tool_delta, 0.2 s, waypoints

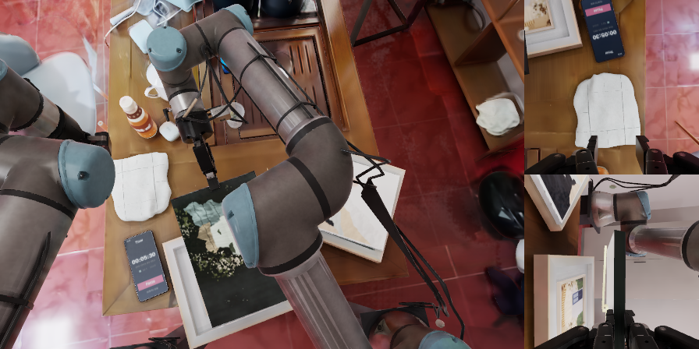R -109 691 194, 34 17 -93, 2 -98 -17, 14. L -350 618 229, 0 100 0, -99 0 -13, 43. Camera 851, 0 95 30, 100 0 0

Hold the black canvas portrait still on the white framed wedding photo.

R521505499499500500486 L500500500500500500501
